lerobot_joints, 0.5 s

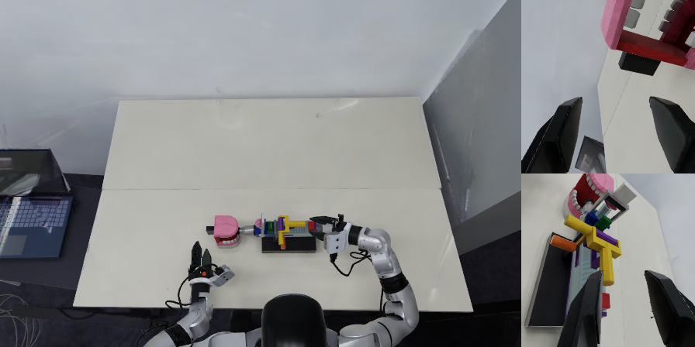R joints -29 -50 4 -12 13 -1 63, 307 -83 193, 36 85 -39, 75 -1 66, 32. L joints 17 77 -24 -45 4 40 36, 269 232 117, 99 4 -16, -14 -29 -95, 54. Camera -9 57 1138, 45 0 -89, -2 -100 -1
{"right_j1.pos": -29.0, "right_j2.pos": -50.3, "right_j3.pos": 4.2, "right_j4.pos": -12.2, "right_j5.pos": 12.7, "right_j6.pos": -1.2, "right_j7.pos": 62.9, "right_grip.pos": 40, "left_j1.pos": 16.6, "left_j2.pos": 77.0, "left_j3.pos": -23.7, "left_j4.pos": -45.3, "left_j5.pos": 3.7, "left_j6.pos": 39.9, "left_j7.pos": 36.4, "left_grip.pos": 66}

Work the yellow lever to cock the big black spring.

{"right_j1.pos": -54.5, "right_j2.pos": -50.2, "right_j3.pos": 18.6, "right_j4.pos": 9.4, "right_j5.pos": 21.2, "right_j6.pos": 26.7, "right_j7.pos": 82.0, "right_grip.pos": 41, "left_j1.pos": 45.6, "left_j2.pos": 83.6, "left_j3.pos": 17.4, "left_j4.pos": -37.2, "left_j5.pos": -16.4, "left_j6.pos": 3.7, "left_j7.pos": 19.4, "left_grip.pos": 68}
